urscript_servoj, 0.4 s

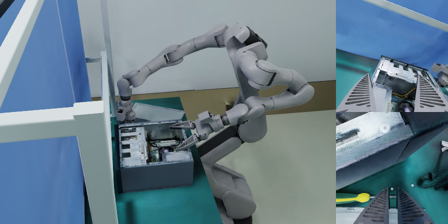R joints -5 -15 -78 -57 4 -59 61, 591 -77 31, 5 10 -99, 94 -35 1, 19. L joints 142 -17 -10 -168 -17 31 -12, 351 259 258, 93 -1 -37, 10 -95 29, 119. Camera 511 1573 1314, -8 -82 -56, -100 10 0
servoj([-0.0891, -0.2630, -1.3629, -1.0029, 0.0755, -1.0258, 1.0722]) # right
rq_move(215) # right
servoj([2.4770, -0.2908, -0.1798, -2.9324, -0.2938, 0.5410, -0.2156]) # left
rq_move(3) # left

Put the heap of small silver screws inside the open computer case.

servoj([-0.0917, -0.2621, -1.3635, -1.0033, 0.0786, -1.0257, 1.0695]) # right
rq_move(211) # right
